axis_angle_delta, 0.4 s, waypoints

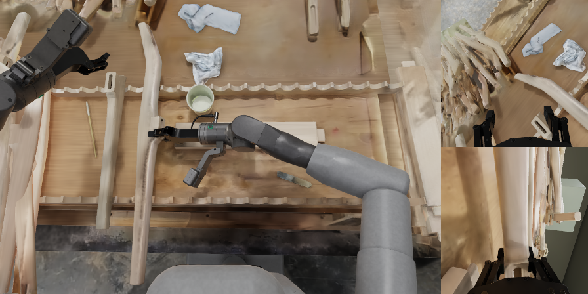R 418 220 60, 7 96 -26, -3 26 97, 29. L 535 302 315, 81 -21 -54, -52 -68 -51, 72. Camera 164 -5 824, 28 6 -96, 2 -100 -5

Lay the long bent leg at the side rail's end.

right position: -0.1 0.0 -0.7; rotation: -0.93 0.03 0.36 0.5; gripper: 0.0
left position: 0.0 0.0 0.0; rotation: -0.43 -0.83 -0.35 0.1; gripper: 7.2
